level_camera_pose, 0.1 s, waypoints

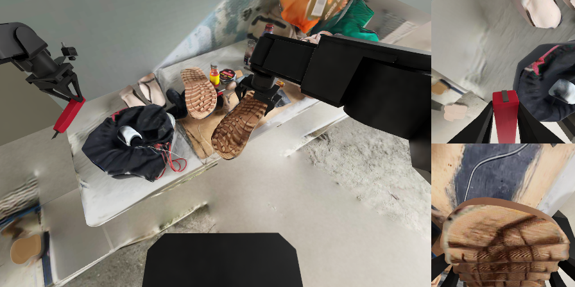R 127 494 431, -8 99 -11, 82 0 -57, 89. L -410 413 395, 19 98 -11, 97 -21 -16, 28. Base. Camera 558, 0 86 51, 100 0 0
R532624358492599489582500443089 L397603349519598489597479484028 B500500500

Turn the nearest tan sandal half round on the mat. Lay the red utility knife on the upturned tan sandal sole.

R532626359492599489582500443070 L398604349520597490596478484015
